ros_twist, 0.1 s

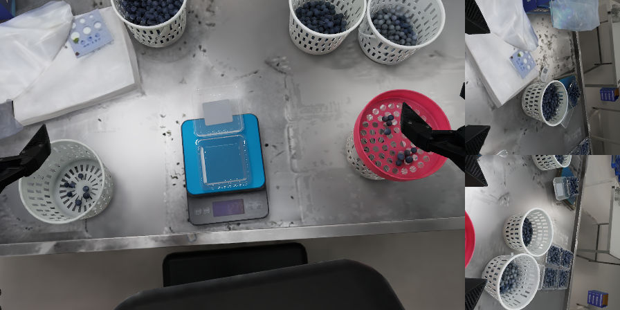R 375 -339 310, 80 21 -57, 25 -97 0, 103. L 379 345 300, 80 -19 -57, -25 -97 -2, 103. Camera 158 2 919, 21 -1 -98, -7 -100 0

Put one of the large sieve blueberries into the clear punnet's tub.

right_twist: {linear: {x: -0.009, y: -0.017, z: -0.026}, angular: {x: -0.22, y: 0.17, z: 0.32}}
right_gripper: {position: 0.091}
left_twist: {linear: {x: -0.016, y: 0.013, z: -0.031}, angular: {x: 0.24, y: 0.14, z: -0.32}}
left_gripper: {position: 0.091}
